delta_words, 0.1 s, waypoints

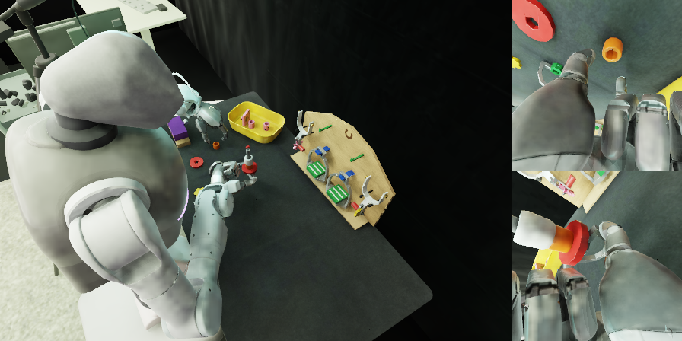R -27 828 672, 85 7 52, 51 9 -85, 64, tips -57 -60 202, -56 -139 201, -27 -79 96, -7 -82 91, 12 -87 82. L -173 878 885, 3 100 -9, 94 0 34, 49, tips -55 66 197, -54 125 197, -26 79 97, -7 82 92, 11 86 82. Camera 926, 0 78 63, 100 0 0

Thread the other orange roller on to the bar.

R up 1 tipaway 0 close 43t500501500i500501500 L left 2 up 1 away 3 tipaway 0 open 3t500500500i500500500m500500500l500500500
